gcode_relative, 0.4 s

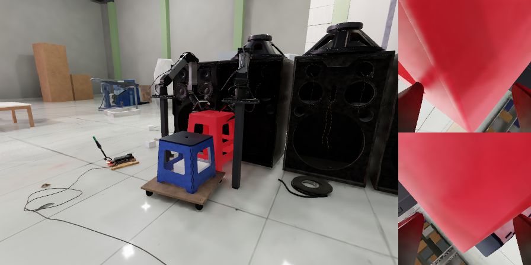R 186 -114 441, -23 69 -69, 9 -69 -72, 87. L 196 109 437, -18 -72 -67, -13 -66 74, 87. Camera -1141 -804 684, 80 55 -24, 57 -82 0

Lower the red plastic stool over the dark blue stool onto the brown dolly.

T1 G91 G1 X-0.6 Y-0.3 Z-0.1 A-0.3 B0.2 C0.0 S87.0
T2 G91 G1 X-0.1 Y0.3 Z0.1 A-0.1 B-0.1 C0.1 S87.0
